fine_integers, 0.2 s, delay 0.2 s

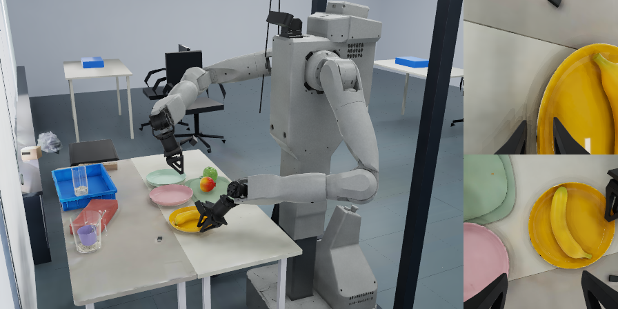R 573 24 213, -34 8 -94, 23 97 -1, 66. L 542 190 28, 61 -28 -75, 7 -91 40, 23. Camera 985 1688 892, -33 -88 -34, -94 35 0
57297,2389,21262,-3265,-27724,-508,6565,54219,19043,2801,26236,2794,8679,2290

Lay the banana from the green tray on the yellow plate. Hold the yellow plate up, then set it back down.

57313,2402,21279,-3269,-27728,-517,6602,53107,19558,4865,26227,2771,8567,2553
